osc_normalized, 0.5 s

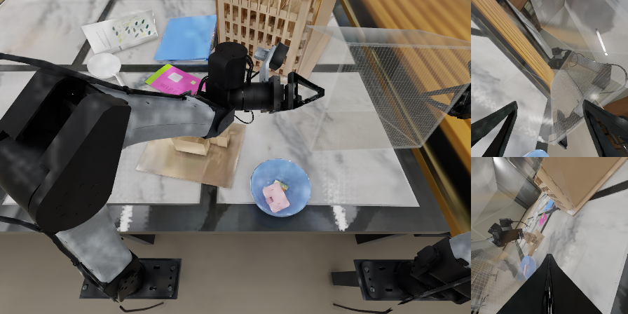R 374 -377 196, 48 84 -26, 48 -50 -73, 0. L 346 -74 222, 11 -99 -9, -61 -14 78, 98. Camera 2 77 556, 50 0 -87, 0 -100 0

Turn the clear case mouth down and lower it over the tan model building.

[-0.046, 0.336, 0.265, 0.149, 0.252, 0.093, 1.00, 0.042, 0.340, 0.180, -0.070, 0.336, 0.023, -1.00]
